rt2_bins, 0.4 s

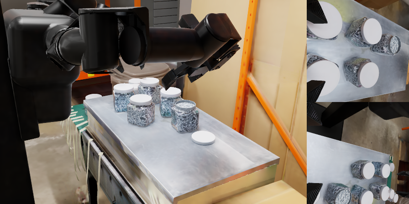R 293 -323 446, -11 68 -72, 99 17 0, 103. L 390 182 328, 6 -65 -75, -99 -12 2, 103. Camera -245 -1157 813, 44 81 -39, 88 -48 0

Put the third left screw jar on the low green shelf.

0 128 128 128 128 128 128 0 111 34 124 149 132 102 0
